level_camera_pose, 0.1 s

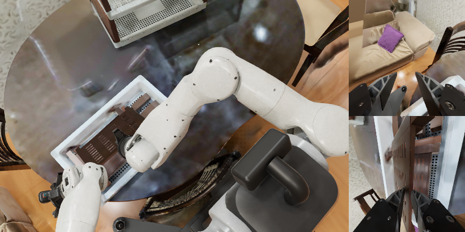R -191 1074 316, -43 83 34, 58 55 -60, 11. L -380 1034 108, -60 78 -17, -27 0 96, 43. Camera 1209, 0 93 37, 100 0 0
R452768329457583534558555440011 L405758277440578483473500596043

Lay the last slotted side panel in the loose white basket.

R455773328459585533559553439000
